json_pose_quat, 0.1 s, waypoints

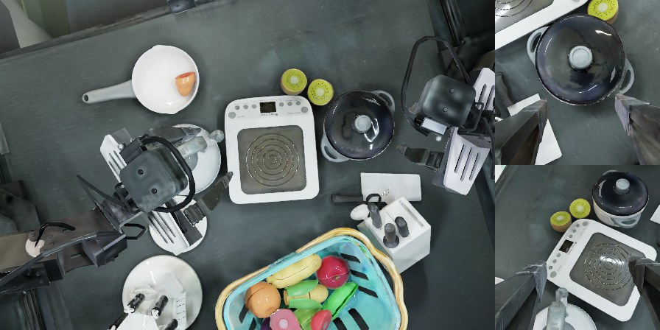R -21 -41 240, -26 80 -54, 95 31 0, 60. L 22 238 162, -30 -40 -87, -80 61 -1, 50. Camera 17 -2 788, -2 1 -100, 29 96 0
{"right": {"position": [-0.021, -0.041, 0.240], "rotation": [0.389, -0.512, -0.711, -0.283], "gripper": 0.060}, "left": {"position": [0.022, 0.238, 0.162], "rotation": [0.228, 0.429, -0.866, 0.117], "gripper": 0.050}}

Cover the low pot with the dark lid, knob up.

{"right": {"position": [-0.021, -0.042, 0.240], "rotation": [0.389, -0.512, -0.711, -0.284]}, "left": {"position": [0.020, 0.238, 0.162], "rotation": [0.232, 0.431, -0.865, 0.112]}}
